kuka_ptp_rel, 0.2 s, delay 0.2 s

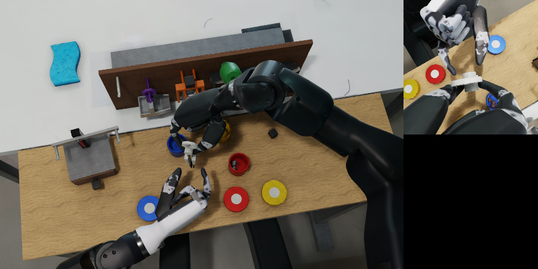R joints -77 -23 55 26 14 -2 54, 424 54 177, -53 19 -82, 45 89 -9, 11, tips 7 101 170, 9 132 184, -6 95 121, -25 98 124, -43 98 120. L joints -32 46 -58 -31 138 -5 0, 392 59 132, 98 -11 -14, -12 -99 -3, 39, tips 4 111 164, 5 174 168, 14 112 108, 34 115 106, 51 120 104. Camera 182 60 1021, 31 -4 -95, -13 -99 0

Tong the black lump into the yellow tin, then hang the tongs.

R: GRIP(0.0)
L: PTP_REL {A1 -0.63, A2 -0.25, A3 0.07, A4 1.61, A5 -0.40, A6 0.70, A7 0.95}
L: GRIP(45.5)
